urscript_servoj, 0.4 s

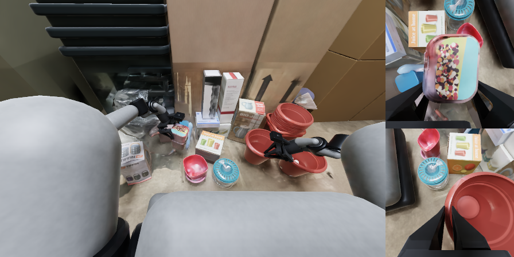R joints -19 91 -44 -107 29 -9 -45, 398 -304 217, 17 59 -79, 96 -28 0, 14. L joints -35 44 -37 -87 -6 -5 -81, 519 152 237, -17 -46 -87, -94 35 0, 75. Torso joints 17. Base. Camera 66 59 736, 70 0 -72, 0 -100 1
servoj([-0.3267, 1.5820, -0.7659, -1.8738, 0.5093, -0.1578, -0.7852]) # right
rq_move(216) # right
servoj([-0.6114, 0.7658, -0.6474, -1.5133, -0.1128, -0.0790, -1.4088]) # left
rq_move(42) # left
set_torso([0.017])
set_base([0.000, 0.000, 0.0000])

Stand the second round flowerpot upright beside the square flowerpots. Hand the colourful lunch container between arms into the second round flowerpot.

servoj([-0.2525, 1.4638, -0.7326, -1.7753, 0.4322, -0.1754, -0.7697]) # right
rq_move(255) # right
servoj([-0.6294, 0.7682, -0.6798, -1.4992, -0.0950, -0.0842, -1.3893]) # left
rq_move(157) # left
set_base([0.000, 0.000, 0.0003])
